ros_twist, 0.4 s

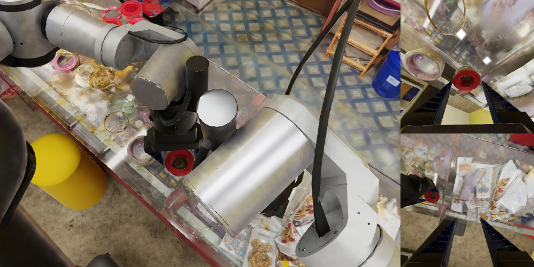R 313 -155 172, 25 6 -97, 26 -97 0, 59. L 325 21 38, -8 -8 -99, 71 -71 0, 75. Camera 151 -191 697, 35 30 -89, 65 -76 0

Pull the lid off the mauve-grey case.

right_twist: {linear: {x: 0.000, y: -0.001, z: 0.000}, angular: {x: 0.00, y: 0.00, z: 0.00}}
right_gripper: {position: 0.060}
left_twist: {linear: {x: 0.000, y: 0.001, z: 0.020}, angular: {x: 0.00, y: -0.02, z: -0.01}}
left_gripper: {position: 0.090}
